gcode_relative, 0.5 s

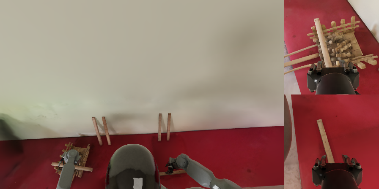R 337 -210 69, 9 35 -93, 97 -24 0, 53. L 401 579 172, 15 33 -93, 91 -42 0, 54. Camera -65 -30 1504, 68 -1 -74, -5 -100 -4

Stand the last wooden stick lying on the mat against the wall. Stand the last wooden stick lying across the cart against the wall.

T1 G91 G1 X-11.6 Y-2.0 Z-6.1 A-9.2 B2.2 C11.0 S54.2
T2 G91 G1 X-9.5 Y6.4 Z-1.5 A-8.6 B3.9 C9.4 S54.2
